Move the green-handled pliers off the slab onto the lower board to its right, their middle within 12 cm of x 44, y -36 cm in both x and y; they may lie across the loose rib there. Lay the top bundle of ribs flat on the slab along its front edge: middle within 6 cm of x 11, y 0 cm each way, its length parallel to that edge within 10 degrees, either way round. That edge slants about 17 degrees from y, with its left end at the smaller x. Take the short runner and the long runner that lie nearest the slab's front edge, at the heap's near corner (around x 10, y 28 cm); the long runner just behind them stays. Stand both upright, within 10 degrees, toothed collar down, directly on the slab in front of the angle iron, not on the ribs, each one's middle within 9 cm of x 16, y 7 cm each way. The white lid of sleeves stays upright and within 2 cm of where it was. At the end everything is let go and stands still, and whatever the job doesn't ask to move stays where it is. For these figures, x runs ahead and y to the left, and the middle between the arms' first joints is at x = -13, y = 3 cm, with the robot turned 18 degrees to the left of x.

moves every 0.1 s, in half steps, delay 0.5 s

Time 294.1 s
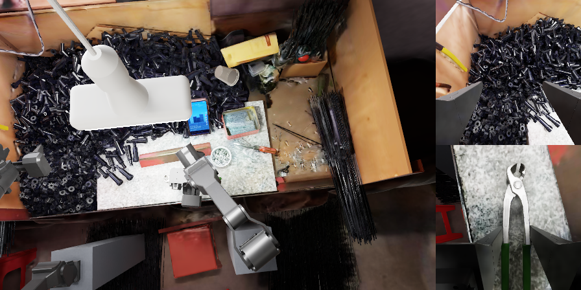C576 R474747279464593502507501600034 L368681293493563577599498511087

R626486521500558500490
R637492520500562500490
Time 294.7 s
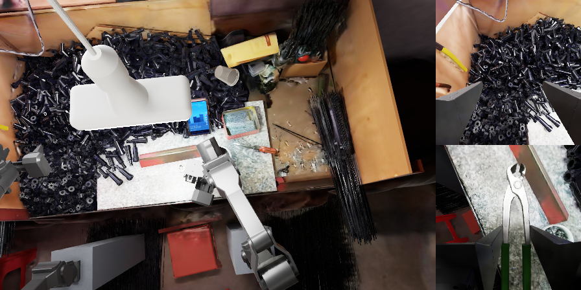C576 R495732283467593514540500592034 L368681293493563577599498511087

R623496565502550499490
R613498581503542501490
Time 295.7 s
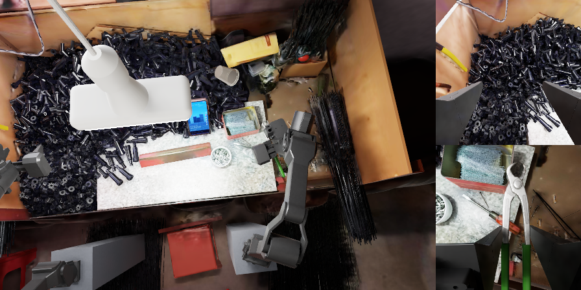C576 R554732315488593534594500534034 L368681293493563577599498511087

R538582546502508499490
R522584523
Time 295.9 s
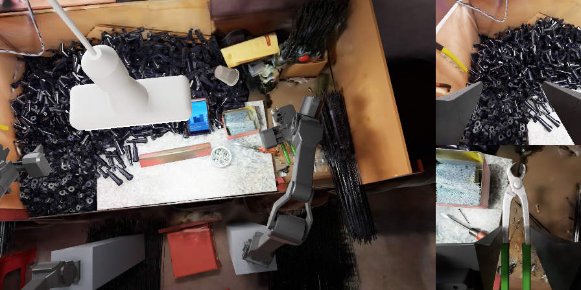C576 R561733327490593535596500528034 L368681293493563577599498511087

R515572513
R507548505
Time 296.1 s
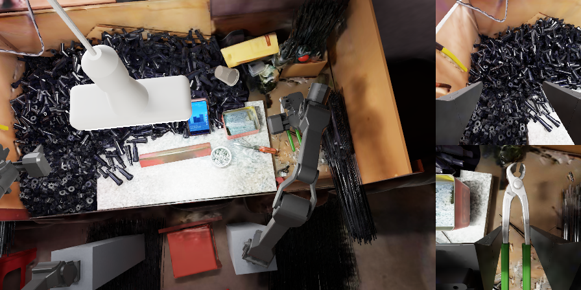C576 R568736337491593535597501522034 L368681293493563577599498511087

R502532504
R501514502
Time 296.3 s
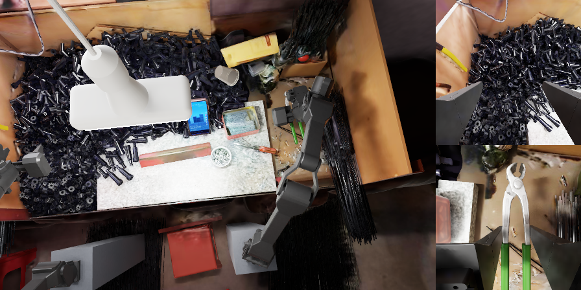C576 R572744342493593536598500519034 L368681293493563577599498511087

hold
hold
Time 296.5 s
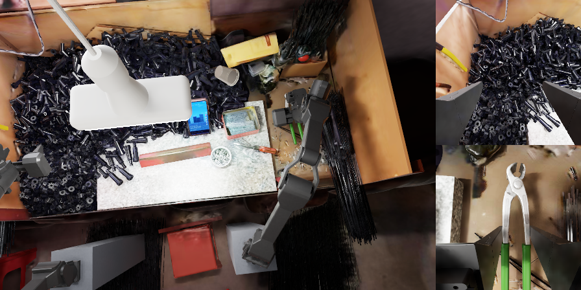C576 R573752343493593536598500519034 L368681293493563577599498511087

hold
R500500500500502500520
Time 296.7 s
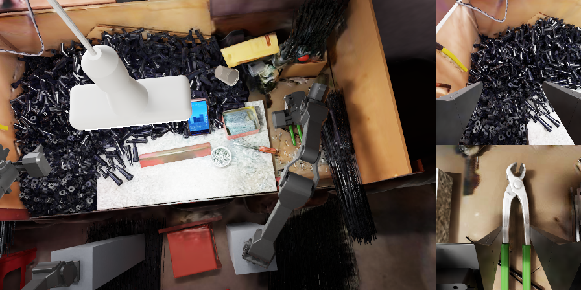C576 R573756343493593536598500518034 L368681293493563577599498511087

R500498500500502500520
R500500500498500501519
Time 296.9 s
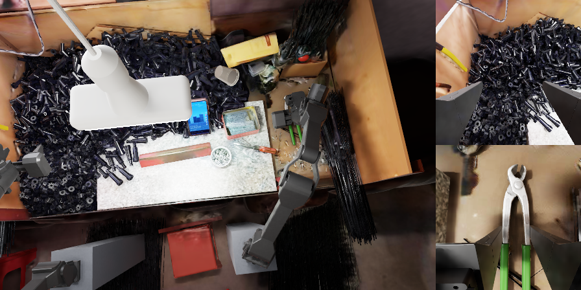C576 R573756343493593536598500519034 L368681293493563577599498511087

hold
R500482496
R501464493
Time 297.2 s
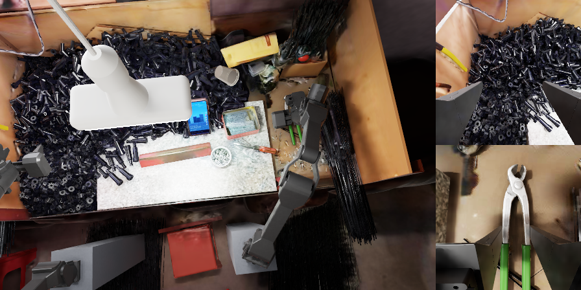C576 R573756343493593537598500519034 L368681293493563577599498511087

R500434482
R504412471
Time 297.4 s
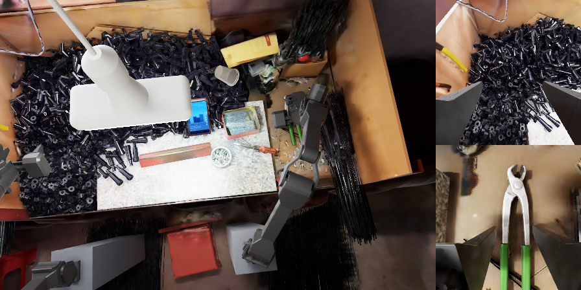C576 R573756343493593536598500518054 L368681293493563577599498511087

R511418441500502496500
R521436414499504494500
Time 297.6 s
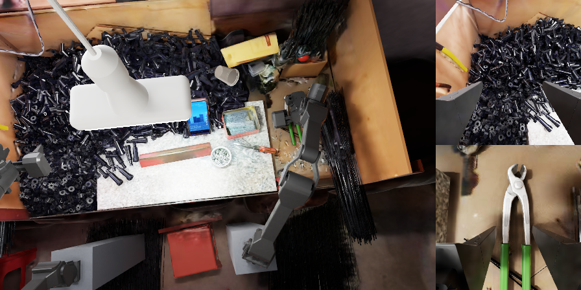C576 R573755343493593536598501518051 L368681293493563577599498511087

R529466390499504494500
R533480380499506494500
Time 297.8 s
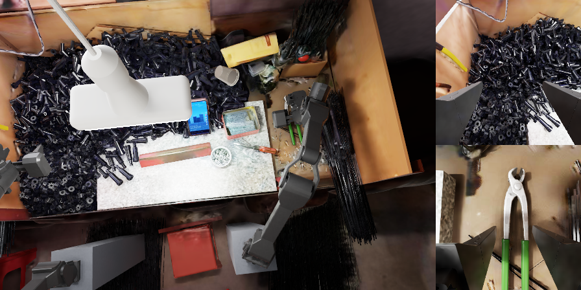C576 R573750342493593536598501518051 L368681293493563577599498511087

R532488373498506492500
R535488374498506492500
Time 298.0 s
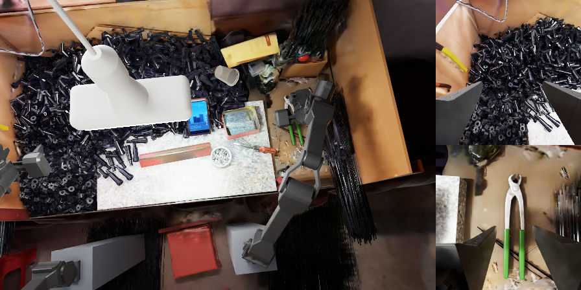C576 R574740337493593536598500518051 L368681293493563577599498511087

R535488374498504492500
R534488372498504492500
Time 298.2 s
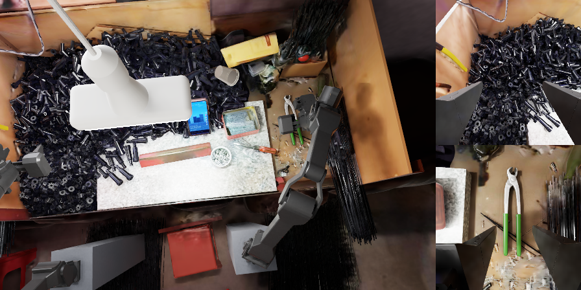C576 R577736326497593536599497516051 L368681293493563577599498511087

R537488375499504494500
R541490378499504494500
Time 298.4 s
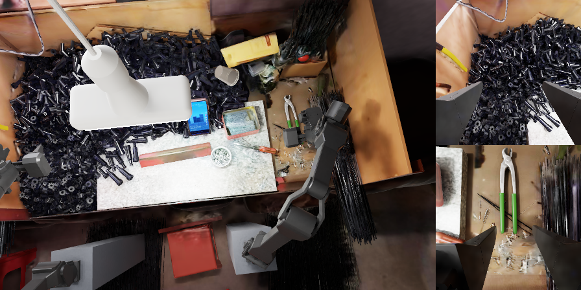C576 R580734314500593536599495514051 L368681293493563577599498511087

R555492389499504494500
R568496398499504494500
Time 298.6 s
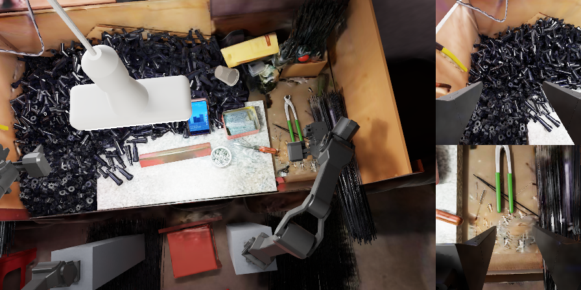C576 R584733301503593536599492512051 L368681293493563577599498511087

R585500428
R594506452
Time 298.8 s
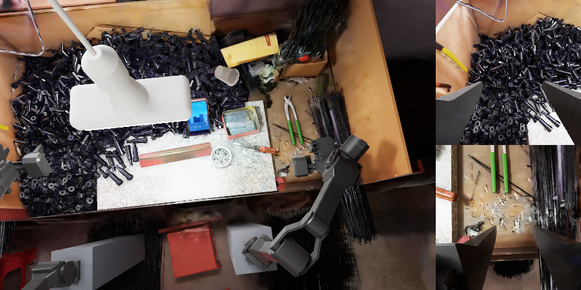C576 R588731289506593536599489511051 L368681293493563577599498511087

R590508483
R580510499
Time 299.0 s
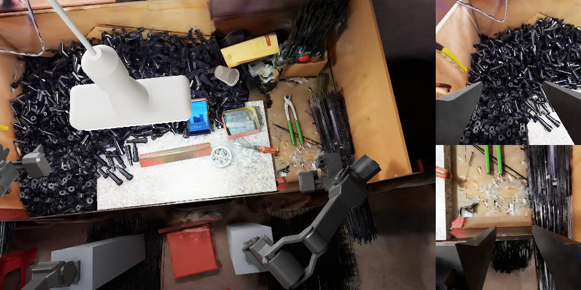C576 R593730277509593536599487509051 L368681293493563577599498511087

R559506507
R543504506
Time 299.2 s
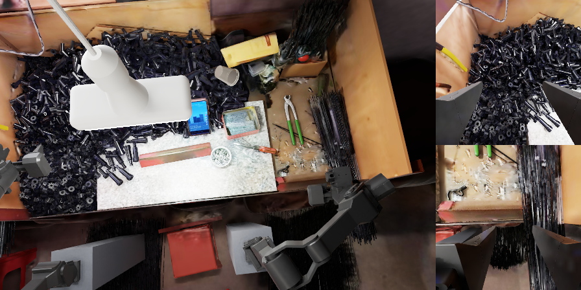C576 R601730269511593536599486508051 L368681293493563577599498511087

R521502503
R507502501
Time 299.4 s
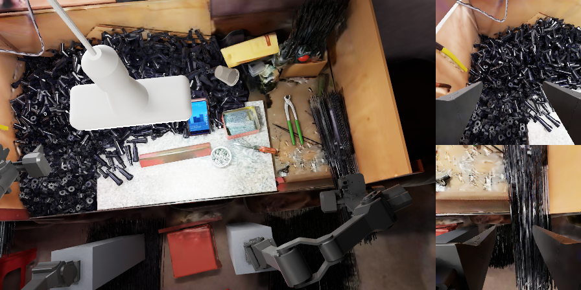C576 R611732266511593536599486508051 L368681293493563577599498511087

R500500500
hold
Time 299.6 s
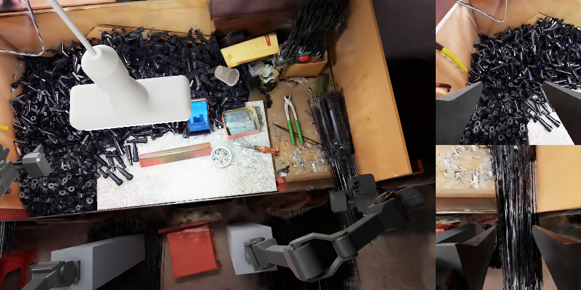C576 R617733267510593536599486508051 L368681293493563577599498511087

R506516504
R512532507498498501500
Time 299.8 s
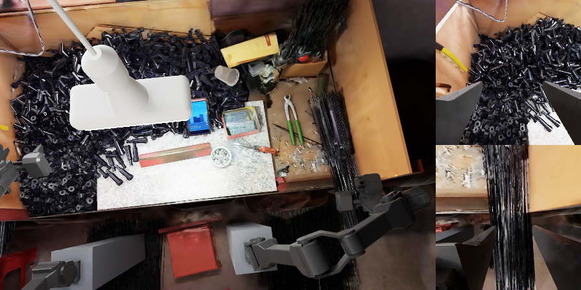C576 R620733268510593536599486508051 L368681293493563577599498511087

R513544509
R512544507
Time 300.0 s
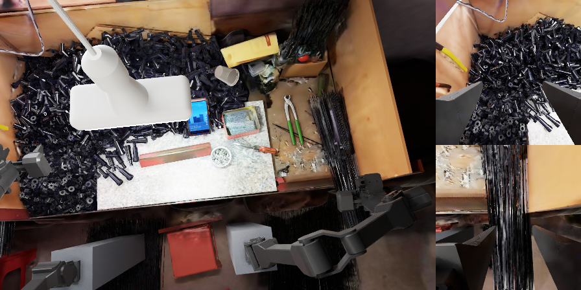C576 R620733268510593536599486508051 L368681293493563577599498511087

R509536505
R504528503
R502514499
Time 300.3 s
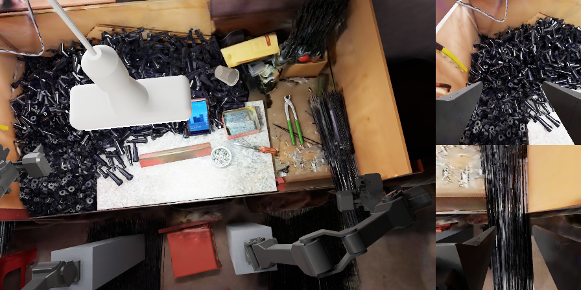C576 R621736269510593536599486509051 L368681293493563577599498511087

R500504500
hold
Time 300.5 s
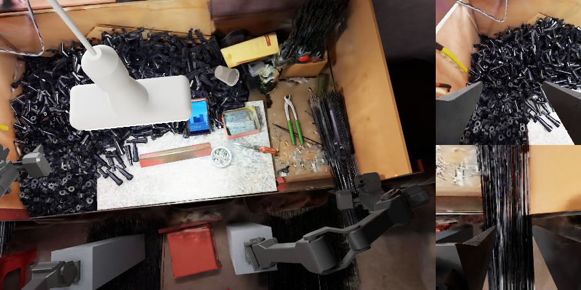C576 R622740270509593536599486509051 L368681293493563577599498511087

hold
R500500500501500502460
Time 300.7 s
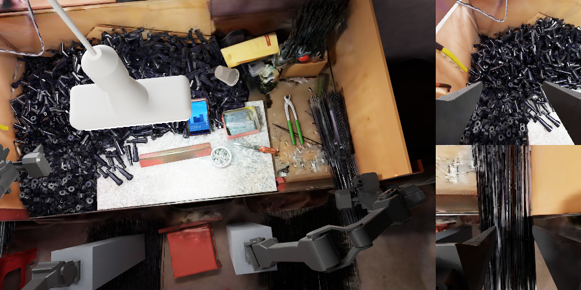C576 R623743270509593536599486509051 L368681293493563577599498511087

R500498500501500502460
R500502500500500500462
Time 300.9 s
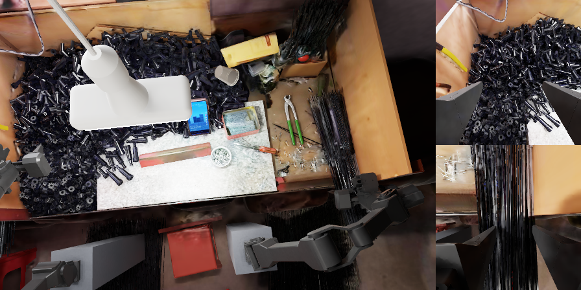C576 R623744270509593536599486509051 L368681293493563577599498511087

R500502500500500500481
R499500498500500500482
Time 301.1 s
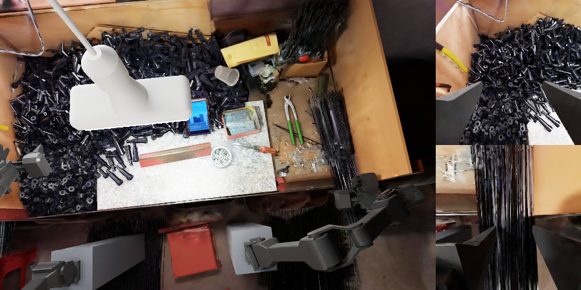C576 R623744270509593536599486509051 L368681293493563577599498511087

R500500500500500500482
R500500500500500500482
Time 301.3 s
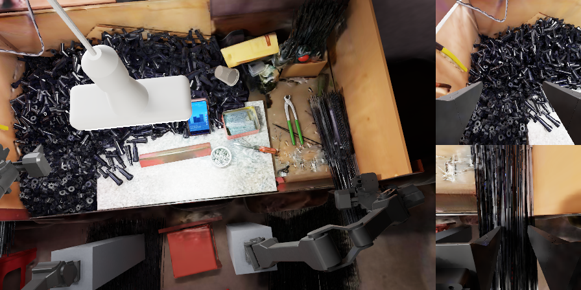C576 R623744270509593536599487509020 L368681293493563577599498511087

hold
hold
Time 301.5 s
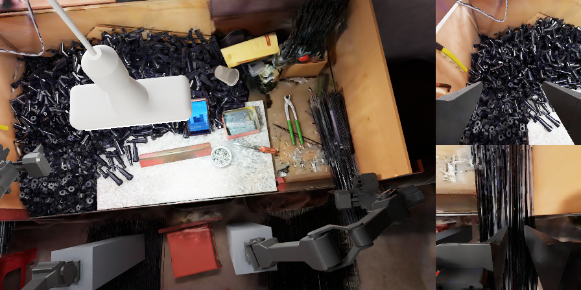C576 R623744270509593536599487509019 L368681293493563577599498511087

hold
hold
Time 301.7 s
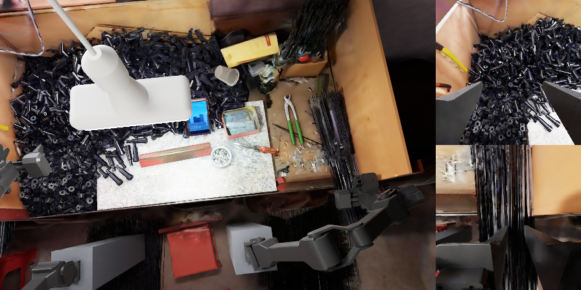C576 R623744270509593536599487509019 L368681293493563577599498511087

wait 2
R496482500
R493464499
R473444495501498502490
R452438492504496503490
R420444486505492506490
R396454479506490508490
R395464484506478508490
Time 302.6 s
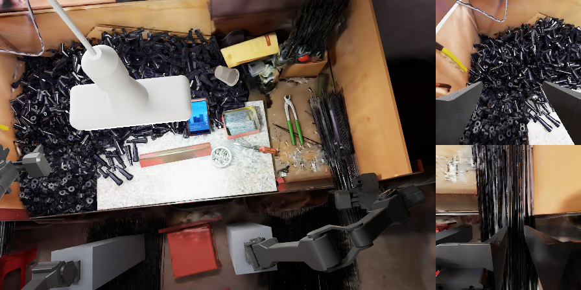C576 R622741269508593535599488509019 L368681293493563577599498511087

R404470489503468505490
R422480496501454502490
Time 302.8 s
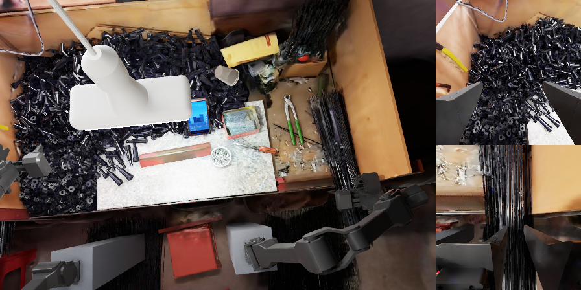C576 R617735268507593536599488510019 L368681293493563577599498511087

R434488501501446502490
R443492506500442500490
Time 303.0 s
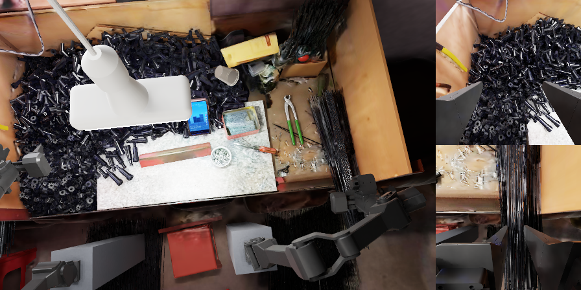C576 R607730266503592538599491513019 L368681293493563577599498511087

R448494507499442498490
R444494509499442498490
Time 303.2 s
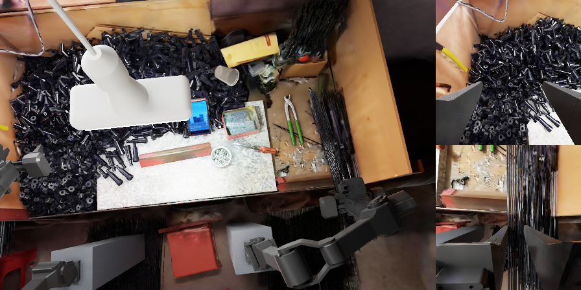C576 R598727265497592540597493523019 L368681293493563577599498511087

R442494508500444500490
R431498509500442500490
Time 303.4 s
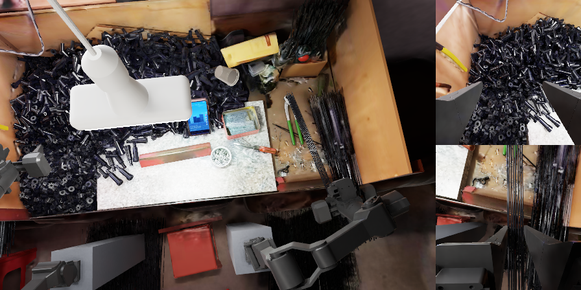C576 R591725265489592539591493541019 L368681293493563577599498511087

R423498511500442500490
R403502516500444500490
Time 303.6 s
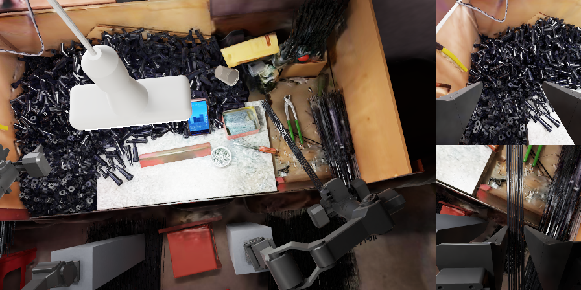C576 R585725266482592536581493558019 L368681293493563577599498511087

R390506520500446500490
R377510522500450500490
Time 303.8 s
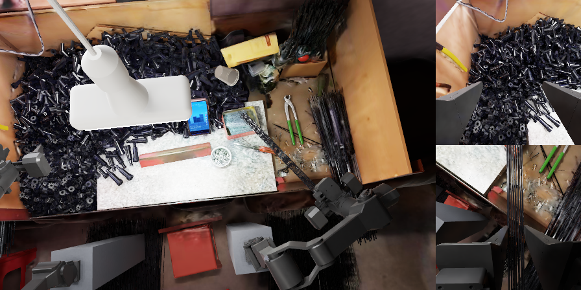C576 R579724267475592532568493573019 L368681293493563577599498511087

R373512522500452500490
R369516519500456500490
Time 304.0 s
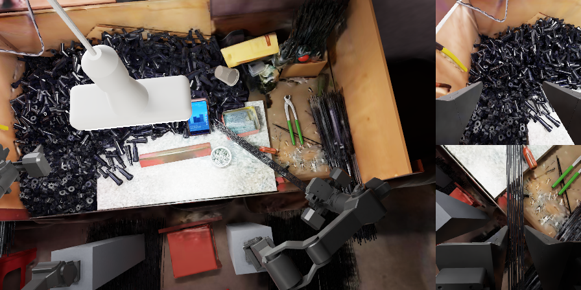C576 R571724268469592526551493586019 L368681293493563577599498511087

R368518517500462500490
R367522511501470502490
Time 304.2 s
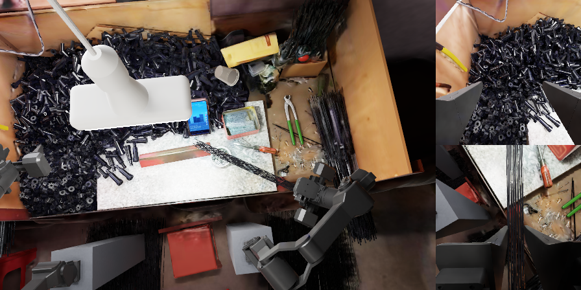C576 R560725270465591520534493594019 L368681293493563577599498511087

R369526506501478502490
R375532499501486502490
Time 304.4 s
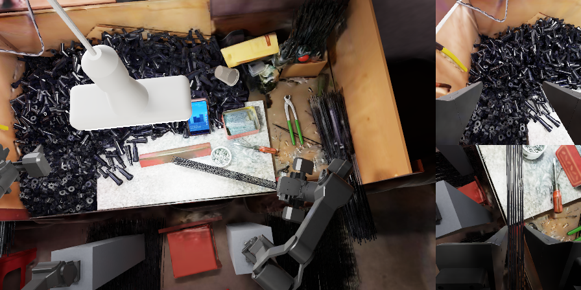C576 R547726272462592513517493598019 L368681293493563577599498511087

R378536497501490502490
R412550498
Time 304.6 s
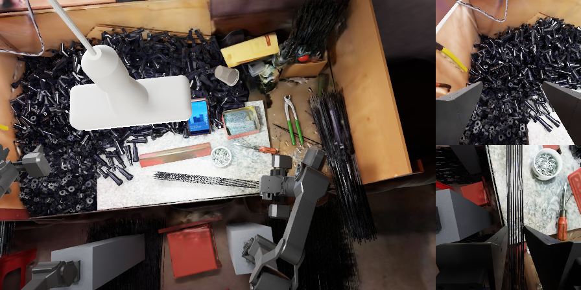C576 R533728273461592507503494600019 L368681293493563577599498511087

R444562498
R473560500
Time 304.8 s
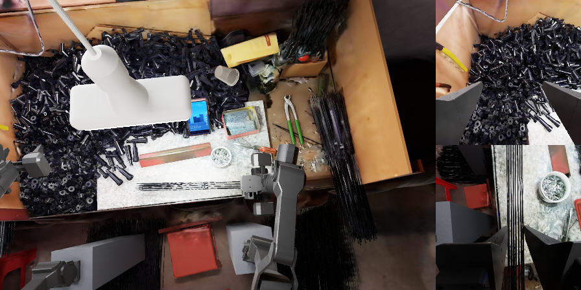C576 R520730273460592504495494600019 L368681293493563577599498511087

R487550500
R496536502
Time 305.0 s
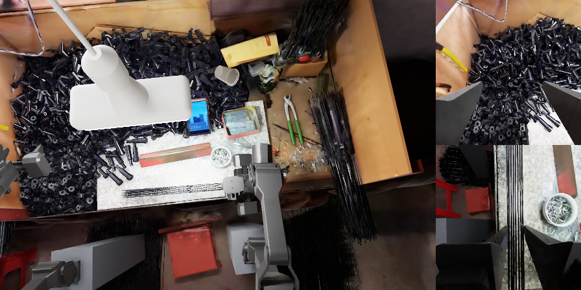C576 R508734273460591502491494599019 L368681293493563577599498511087

R499528503
R500514500
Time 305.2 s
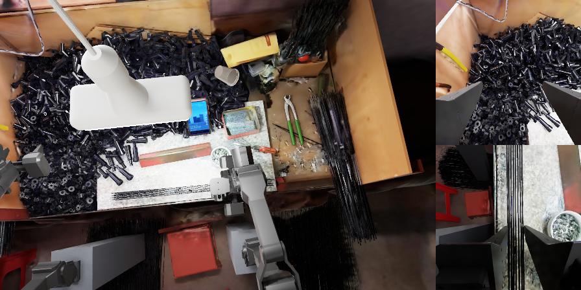C576 R502740273460591502491493599019 L368681293493563577599498511087

R500504500
hold
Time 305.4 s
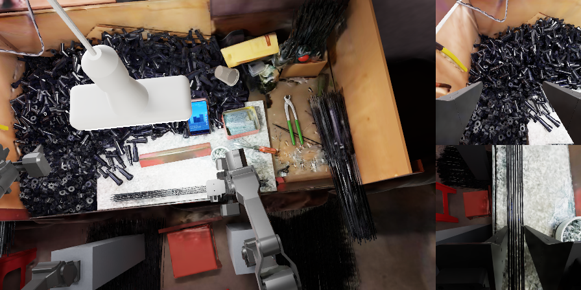C576 R501746272460592502491494599019 L368681293493563577599498511087

hold
hold
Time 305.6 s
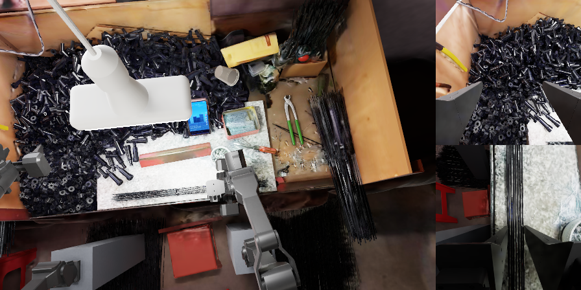C576 R500748273460592502491494599019 L368681293493563577599498511087

R500500500500500500517 L508510498493496495460
R500498500503500501517 L515520495487494491460
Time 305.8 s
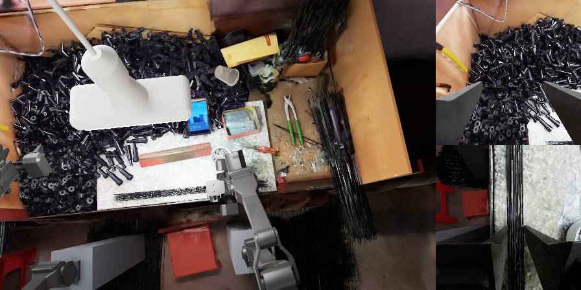C576 R500749272460592502491494599019 L368681293493563577599498511087

R500500500500500500516 L531540491475488481460
R500500500 L539552490465484475478
R500480500 L553570485454478465500
